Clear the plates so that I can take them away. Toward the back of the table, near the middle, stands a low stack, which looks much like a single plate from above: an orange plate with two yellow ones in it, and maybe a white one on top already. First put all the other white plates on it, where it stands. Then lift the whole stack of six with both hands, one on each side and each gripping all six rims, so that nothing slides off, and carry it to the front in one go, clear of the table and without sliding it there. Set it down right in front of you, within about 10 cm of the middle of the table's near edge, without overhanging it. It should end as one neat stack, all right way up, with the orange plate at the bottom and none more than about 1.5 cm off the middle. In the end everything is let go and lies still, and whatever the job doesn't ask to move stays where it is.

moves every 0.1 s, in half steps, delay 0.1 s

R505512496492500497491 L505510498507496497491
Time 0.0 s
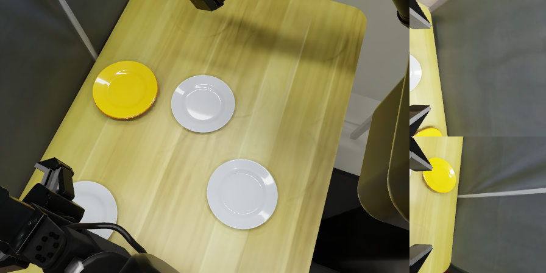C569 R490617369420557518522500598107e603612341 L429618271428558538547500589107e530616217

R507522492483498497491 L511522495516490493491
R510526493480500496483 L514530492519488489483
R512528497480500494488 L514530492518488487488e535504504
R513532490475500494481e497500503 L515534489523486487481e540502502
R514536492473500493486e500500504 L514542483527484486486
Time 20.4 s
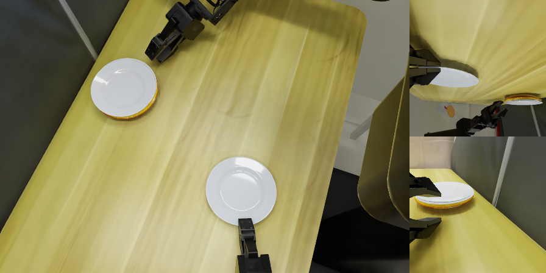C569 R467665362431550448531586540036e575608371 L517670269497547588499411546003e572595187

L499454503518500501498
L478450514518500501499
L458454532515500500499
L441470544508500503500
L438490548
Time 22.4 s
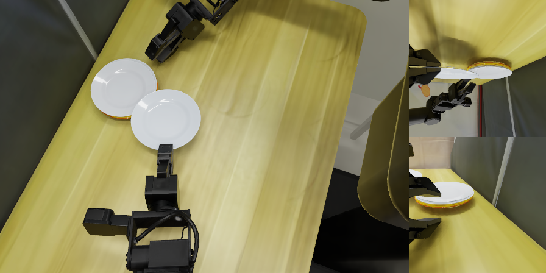C569 R467665362431550448531586540036e575608371 L476658305497533594499406533002e536614209

L454498543
L442492552
L463494534e455498516
L463496534e451494513
L457502537
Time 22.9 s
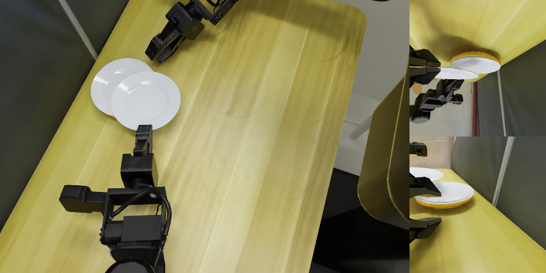C569 R467665362431550448531586540036e575608371 L466658315498532595499405532002e525615216

L453494541
L462494533
L470496527
L475496522e464490508
L479496521e466488502
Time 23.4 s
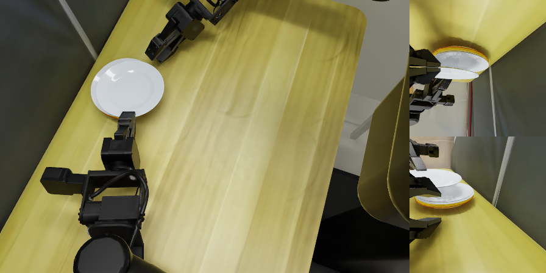C569 R467665362431550448531586540036e575608371 L457657323498531595499405531002e515613222

L485502511
L487500510
L486500508
L488498512
L488498512
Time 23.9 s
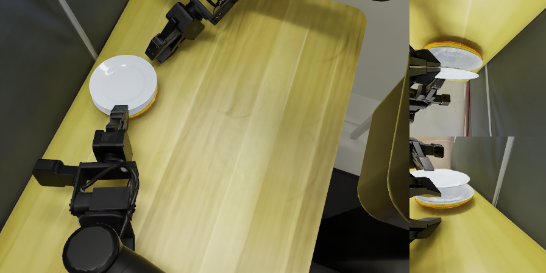C569 R467665362431550448531586540036e575608371 L454657325498532595499405532002e510612223

L488496512e478490501
L492498506e482492495
hold
hold
hold
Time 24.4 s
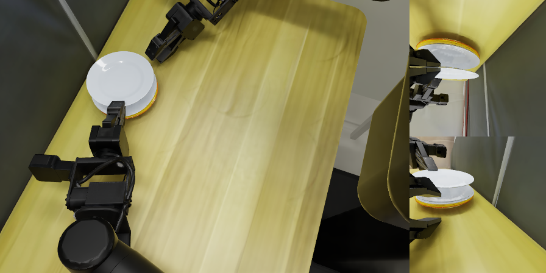C569 R467665362431550448531586540036e575608371 L452657327498532595499405532002e507611223

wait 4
L503518501
L506534499503502501500
L506538499
L503532503
L502512505496500500514
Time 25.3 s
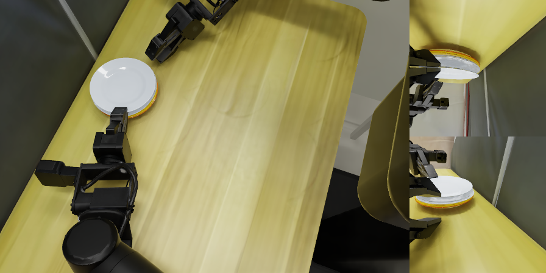C569 R467665362431550448531586540036e575608371 L452663326498531595500405531002e506610224

L503496507493500499510
L502488510482500499510
L502492510469500499500e502500495
L502492510465500500500e497498499
L504498505463502501500
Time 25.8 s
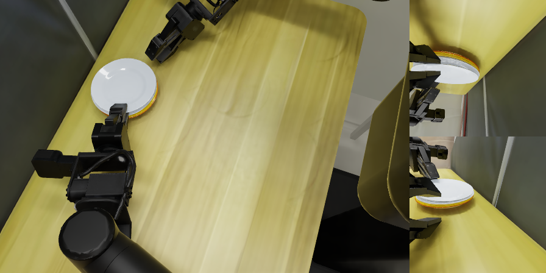C569 R467665362431550448531586540036e575608371 L453664327498552586499414552013e507610224

L502494495481502502500
L502492484
L496498462505500502509
L490498454509498505509
L483504466509498511510
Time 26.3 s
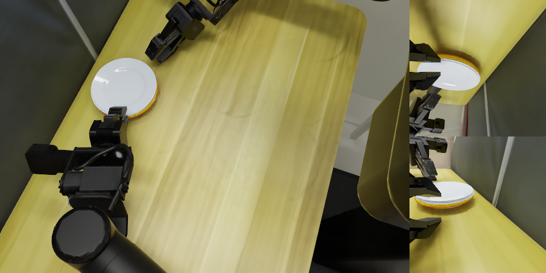C569 R467665362431550448531586540036e575608371 L452662322497555583501417555020e506610222

L478504486513500514506
L482518499509500511512e487492495
L486532502506500508510
R489506490 L497530517502502504508
R478510479 L501520526
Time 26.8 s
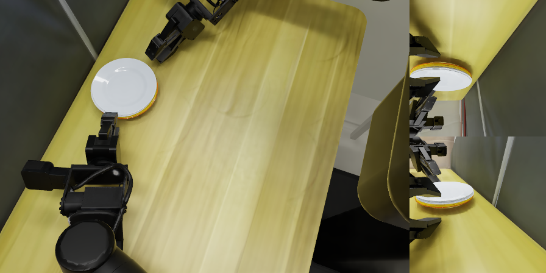C569 R466667361431550448532586540036e574608370 L447667322493548587508413549035e505609220

R478504481 L503506527
R480500485 L503504521
R481502487 L500502520
R481502482 L503500521
R483502488 L501502517
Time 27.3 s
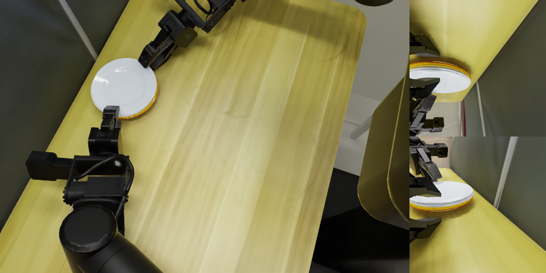C569 R462667357431550448532586540036e572609369 L447667327493548588509413548036e504609224

R490500492 L502502510
R490500493 L502500510
R488500492 L501500513
R486498489 L503502516
R486498489 L503502516e489494505
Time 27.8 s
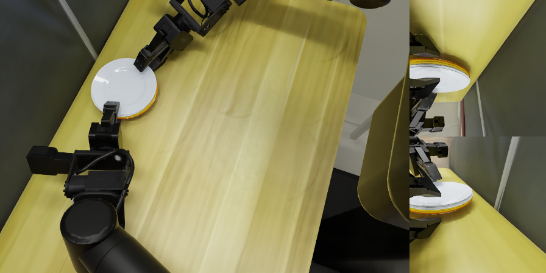C569 R460668355431550448532586540036e570609367 L447667329493548587508413548036e503608226

R490498492 L503502512e488494499
R492498497 L502502504
R496498500
hold
hold
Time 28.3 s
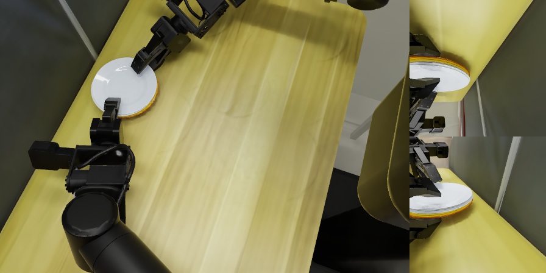C569 R459668354431550448532586540036e569610367 L448667331493548588509413548036e503608227

hold
Le519512518
Le538522540
L498496501e546524554
hold
L504502500
L520508504
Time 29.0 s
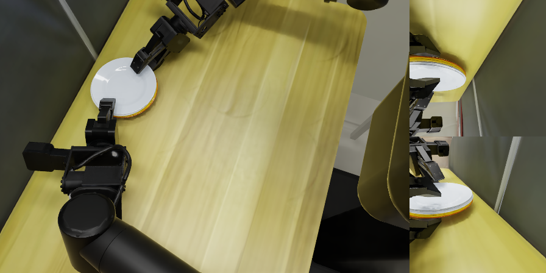C569 R459668354431550448532586540036e569610367 L445667330491548587509413548036e507611232

L520508504
L512506501
L504504500
hold
hold
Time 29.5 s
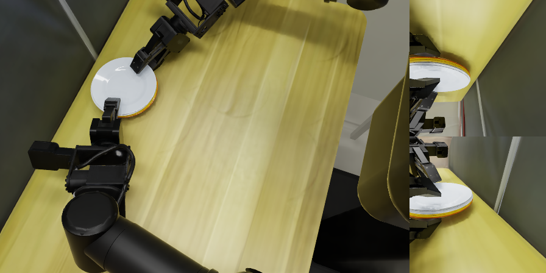C569 R459668354431550448532586540036e569610367 L447667331493548587509413548036e508611234

hold
hold
hold
hold
R500500500498500501464 L500500500500500500464
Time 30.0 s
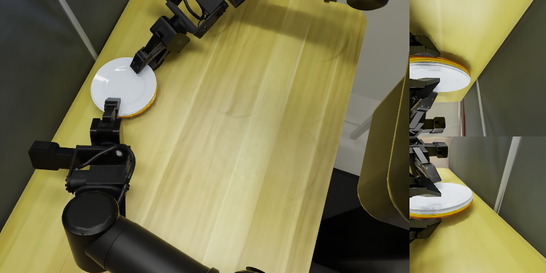C569 R459668354431550448531586540036e569609367 L448668331493548587509413548036e508611234

R500500500498500501464 L500500500500500500464
R500502500499500498476 L501498502500500500476
R501500497500498500480 L501496502500500500481
R499500498500500500480 L501496502500500500481
R501500497500500500480 L501498502500500500481
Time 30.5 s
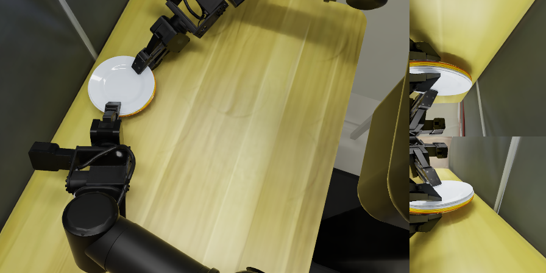C569 R459668355431550448531586540021e569609367 L447668330493549587508413549020e509612234

R501484497 L501482502
R500466500 L501464502
R500456500 L499454503
R500456500 L501454502e496498476
R499474498 L501472502e492496477
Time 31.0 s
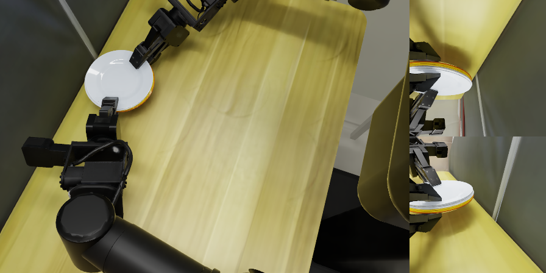C569 R458660355431550448531586540021e570610367 L447660330492548587507413549020e510612233

R503494497 L502494499
R504502498
hold
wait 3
R521500488498496501490 L522500490
R540500477 L544500480501496502490
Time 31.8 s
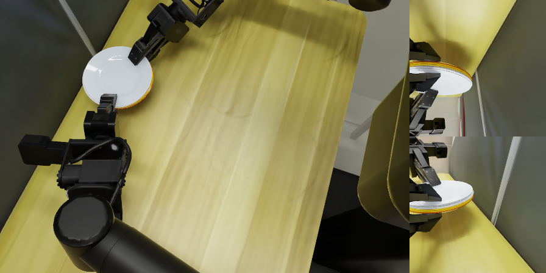C569 R460658354431549447531586540020e572610366 L449659330492549587509414549020e511612228

R551504472499494498490 L556502473502494499490
R553502472499492498490 L558504472501494497490e554512445
R555500471500492500490 L562500472502494499490e553506439
R563502469500494500490 L569504469500494500490
R550504475 L555504475
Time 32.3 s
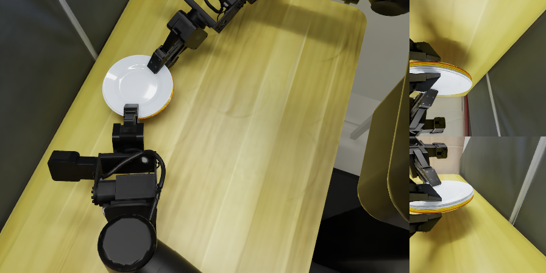C569 R473659348434549444529586542020e582611365 L463659323487548587506413549019e524615218

R548502476499494498490 L553502476499496498490
R553498472500492500490 L558498472500494500490
R549502473500494500490 L555502475e546492455
R551504472500494500490 L556504473499496498490e542488452
R557500470500494500490 L562500472500494500490
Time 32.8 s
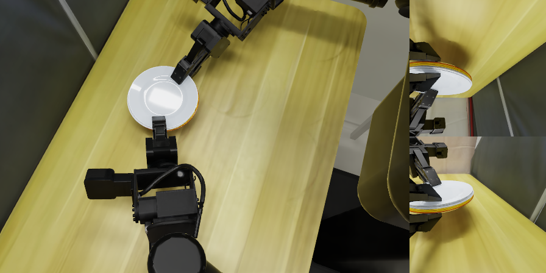C569 R486658341436549441527586543020e595610362 L477659316483548586504413550019e540614207

R550502475 L555504475
R551502472499494498490 L557504474499496498490
R557498470498494501490 L561500470500496500490
R549502473 L554502473
R549502473500496500490 L554502473499496498490
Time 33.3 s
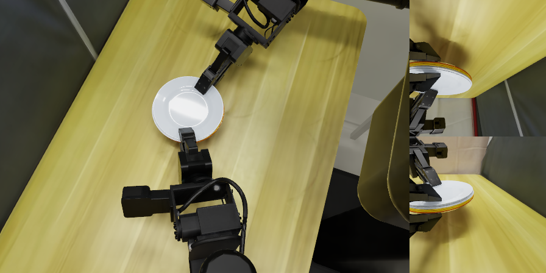C569 R497659335439550438526586544020e605607360 L490659310481549585502413550019e551610200

R555498471500494500490 L561500470500494500490
R549500473 L555502475
R551500472500496500490 L554502473499498498490
R557498470501494502490 L561500470500496500490
R551502472 L554502473
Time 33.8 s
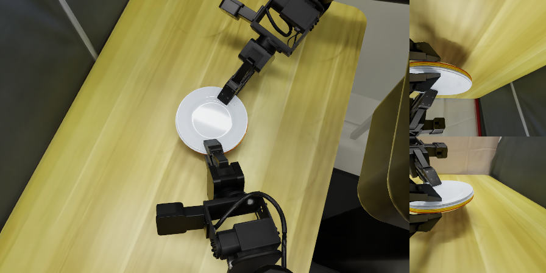C569 R510659329441549436523586545020e615603357 L503659303477548585501413550019e563604193

R551500472 L556502473
R559498469500496500490 L561500470500498500490
R552502474 L555504475
R552500474 L555504475
R559498469 L561500470500498500490
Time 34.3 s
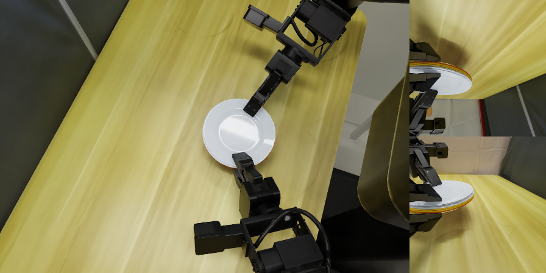C569 R522659323442550435522586546020e625596354 L515659297475548584500413549019e573594188

R551500472499498498490 L554502473
R551500472 L556504473
R559498469498496501490 L559500471500498500490
R553502472 L555504475
R551502472e531468477 L554504473
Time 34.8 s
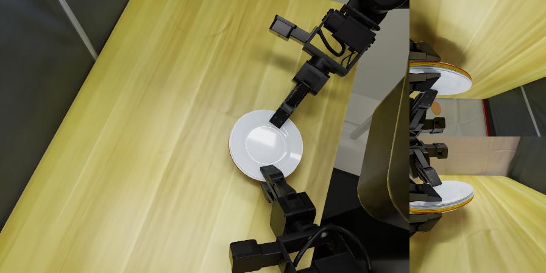C569 R535659317444550434522586546020e635588351 L529659290474548584498413549019e580585183

R558502467e536462473 L560504468
R551502472 L552506474
R537518481 L540522482498498496490
R531534482 L534536483
R524542485 L526546488
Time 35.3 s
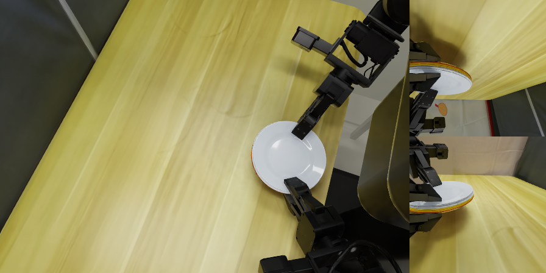C569 R546662311444549434521586546020e639582347 L540663285473548584498413549019e584580182

R510542493 L511544495
R499530498 L500532500
R498520496 L500522500
R499508498500498500514 L500510500499500503514
R499500498500498500511 L500502500498500501512
